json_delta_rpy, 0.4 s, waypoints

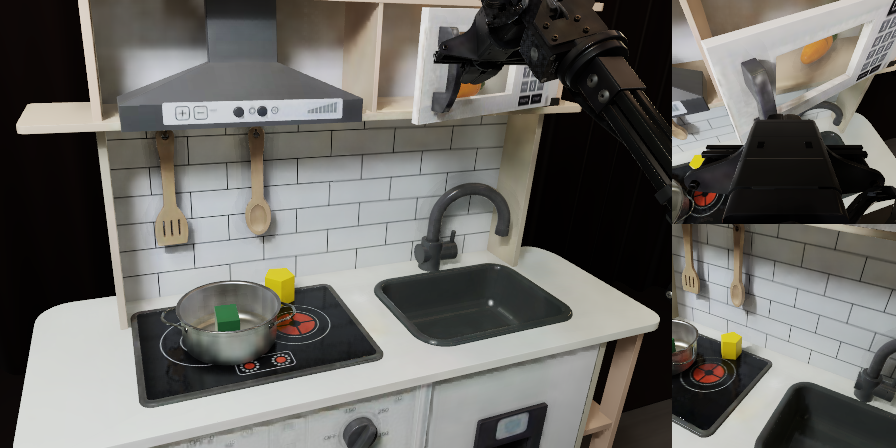R 294 -48 328, 83 -30 -46, -33 -94 1, 0. Camera -199 332 394, 84 -39 -37, -41 -91 4

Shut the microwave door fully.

{"arm": {"position": {"x": 71.9, "y": 14.7, "z": -4.8}, "rotation": {"roll": 0.3, "pitch": 0.7, "yaw": 6.6}}}
